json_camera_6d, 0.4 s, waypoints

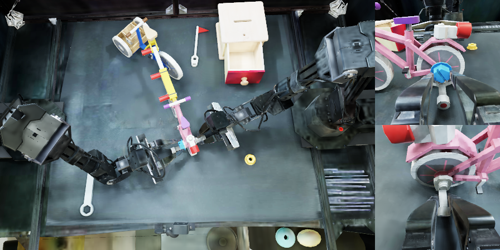R 37 46 924, -78 46 43, -39 -89 24, 13. L -27 66 891, 92 -36 12, 38 90 -22, 24. Camera 914, -1 -30 -95
{"right": {"position": [0.037, 0.046, 0.924], "rotation": [-0.491, -0.019, -0.871, -0.395, -0.886, 0.242], "gripper": 0.013}, "left": {"position": [-0.027, 0.066, 0.891], "rotation": [0.029, -0.245, -0.969, 0.381, 0.899, -0.216], "gripper": 0.024}}

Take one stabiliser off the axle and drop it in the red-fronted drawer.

{"right": {"position": [0.045, 0.043, 0.925], "rotation": [-0.490, -0.026, -0.871, -0.396, -0.884, 0.249], "gripper": 0.000}, "left": {"position": [-0.028, 0.067, 0.890], "rotation": [0.028, -0.248, -0.968, 0.379, 0.899, -0.219], "gripper": 0.000}}
